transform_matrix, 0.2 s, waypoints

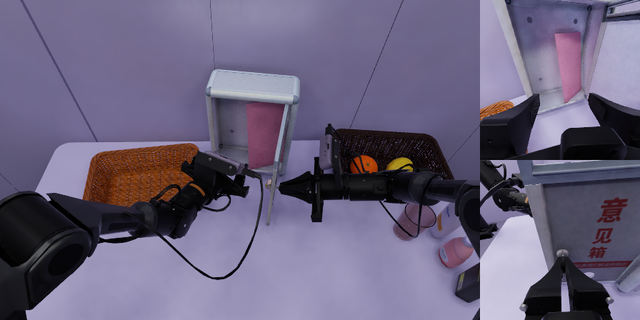R 373 -109 149, 18 92 -34, 98 -21 -5, 4. L 448 23 145, 86 -42 -29, -44 -90 -1, 80. Camera -1 1 709, 63 -1 -78, 0 -100 1
right matrix: 0.113 0.977 0.182 0.373 0.324 -0.209 0.923 -0.109 0.939 -0.045 -0.340 0.149; gripper: 0.004
left matrix: 0.256 -0.442 0.860 0.448 -0.140 -0.897 -0.419 0.023 0.956 -0.013 -0.292 0.145; gripper: 0.080

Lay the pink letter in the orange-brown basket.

right matrix: 0.112 0.977 0.182 0.373 0.324 -0.209 0.923 -0.109 0.939 -0.045 -0.340 0.149; gripper: 0.000
left matrix: 0.213 -0.450 0.867 0.451 -0.109 -0.893 -0.437 0.017 0.971 -0.002 -0.240 0.140
